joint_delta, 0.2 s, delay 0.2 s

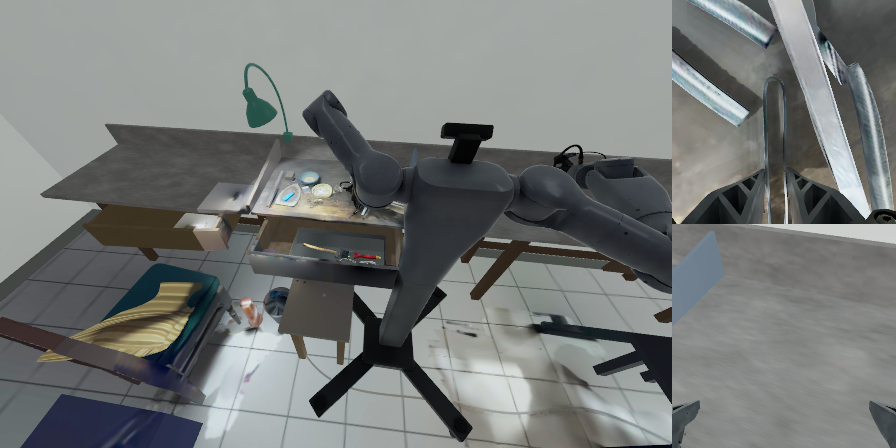R joints 13 35 -12 -119 67 33 32, 350 -408 261, 76 30 -57, 35 -93 -2, 82. L joints 154 51 -110 -104 -120 35 9, 348 246 13, 0 0 -100, -54 -84 0, 11. Camera -533 233 810, 69 9 -72, 13 -99 0

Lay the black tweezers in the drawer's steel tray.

L479494502488497511503489
